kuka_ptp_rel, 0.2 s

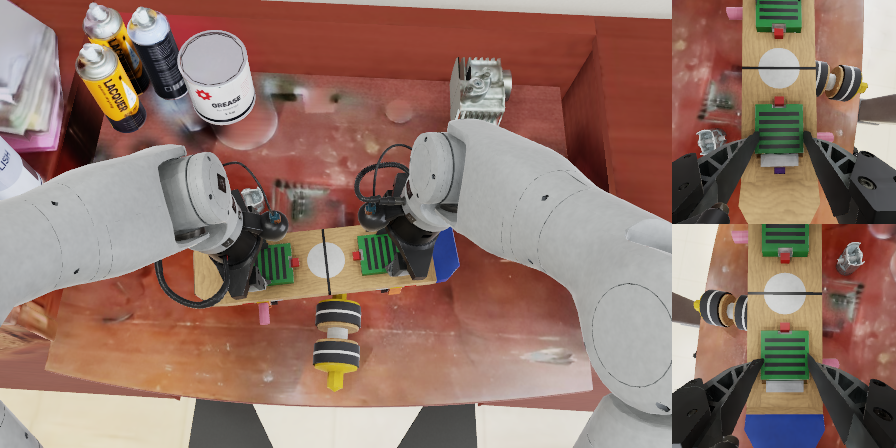R joints -132 80 111 -97 84 4 45, 411 -68 122, -4 25 -97, 99 16 0, 59. L joints 126 70 -107 -111 -93 16 -33, 381 110 123, 4 -25 -97, -99 -17 0, 60. Camera 103 -12 972, 38 2 -93, 6 -100 0

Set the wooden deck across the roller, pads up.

R: PTP_REL {A1 1.39, A2 -0.46, A3 -0.16, A4 -2.60, A5 0.49, A6 0.80, A7 -1.19}
R: GRIP(18.3)
L: PTP_REL {A1 -0.57, A2 -0.31, A3 -0.03, A4 -1.23, A5 0.24, A6 -0.27, A7 0.19}
L: GRIP(18.6)
